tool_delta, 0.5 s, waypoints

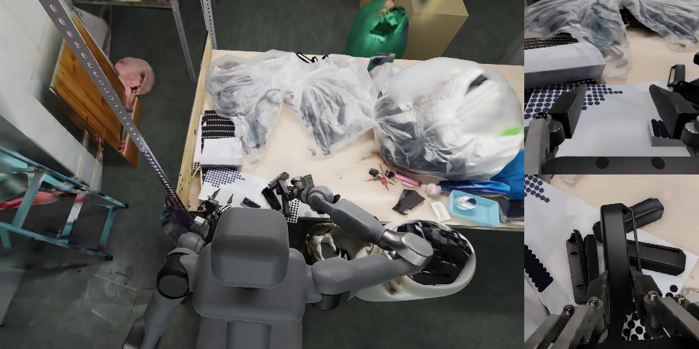R 151 1249 551, -33 84 44, 90 13 42, 24. L -139 1211 531, 40 23 89, 91 1 -41, 66. Camera 1342, 2 89 46, 100 -2 0

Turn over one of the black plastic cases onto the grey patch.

R527499474525500436490 L524570507475510507499
